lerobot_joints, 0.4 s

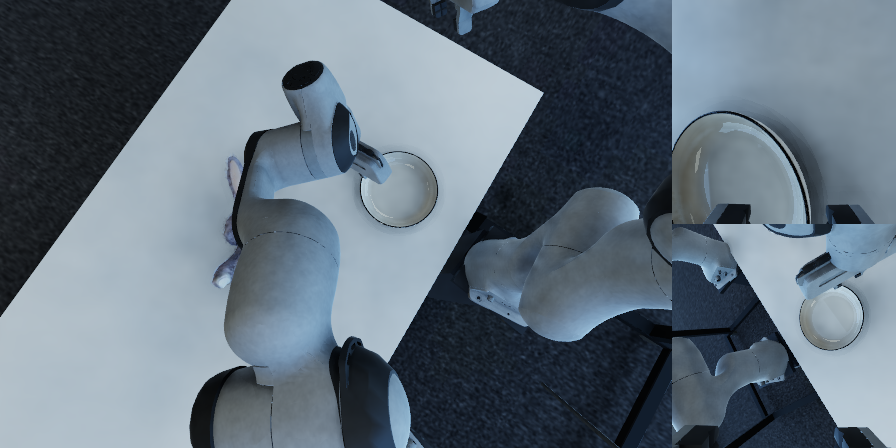R joints 9 -4 -25 -101 1 60 -30, 383 -359 436, -56 20 -80, 68 -44 -58, 55. L joints -16 37 -32 -100 1 115 -92, 396 -203 99, -42 -1 -91, 91 1 -42, 35. Camera 283 14 918, 8 -12 -99, -78 -63 1
{"right_j1.pos": 9.0, "right_j2.pos": -4.5, "right_j3.pos": -25.2, "right_j4.pos": -100.5, "right_j5.pos": 1.0, "right_j6.pos": 60.1, "right_j7.pos": -29.9, "right_grip.pos": 70, "left_j1.pos": -16.3, "left_j2.pos": 37.4, "left_j3.pos": -32.2, "left_j4.pos": -100.1, "left_j5.pos": 1.0, "left_j6.pos": 115.3, "left_j7.pos": -91.8, "left_grip.pos": 45}

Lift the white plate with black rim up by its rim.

{"right_j1.pos": 9.1, "right_j2.pos": -4.5, "right_j3.pos": -25.2, "right_j4.pos": -100.5, "right_j5.pos": 1.0, "right_j6.pos": 60.1, "right_j7.pos": -29.8, "right_grip.pos": 70, "left_j1.pos": -19.8, "left_j2.pos": 42.9, "left_j3.pos": -30.1, "left_j4.pos": -94.6, "left_j5.pos": 0.1, "left_j6.pos": 116.3, "left_j7.pos": -96.0, "left_grip.pos": 36}
